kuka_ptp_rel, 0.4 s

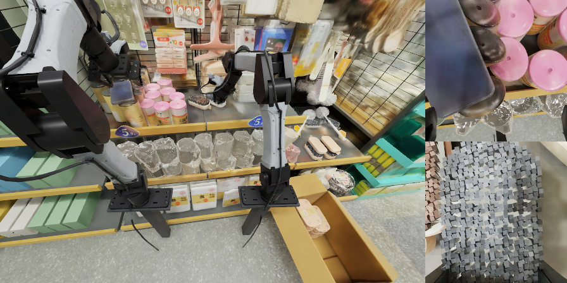R joints 14 122 107 -54 -15 -34, 470 -72 29, 27 33 -91, 77 -64 0, 50. L joints 12 76 97 -84 7 10, 271 268 220, 47 -2 -88, 0 -100 2, 98. Camera -246 -2 469, 69 -4 -72, -4 -100 2

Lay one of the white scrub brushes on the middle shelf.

R: PTP_REL {A1 -1.52, A2 -4.08, A3 9.24, A4 -12.70, A5 0.02, A6 -0.48}
R: GRIP(9.9)
